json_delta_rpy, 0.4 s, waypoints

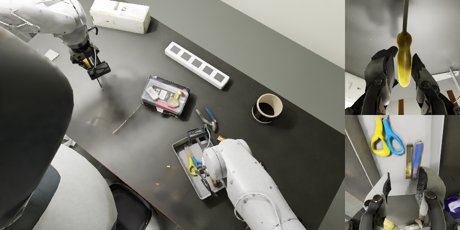R 346 -212 78, 4 9 -99, 83 -55 -1, 37. L 384 337 121, 0 0 -100, -93 37 0, 18. Camera 154 -204 961, 28 21 -94, 60 -80 0

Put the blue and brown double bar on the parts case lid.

{"right": {"position": {"x": 1.2, "y": -23.7, "z": -14.7}, "rotation": {"roll": 3.1, "pitch": -3.2, "yaw": -2.7}, "grip": 0.27}, "left": {"position": {"x": -0.1, "y": 0.0, "z": -0.1}, "rotation": {"roll": 0.0, "pitch": 0.0, "yaw": 0.1}, "grip": 0.00}}
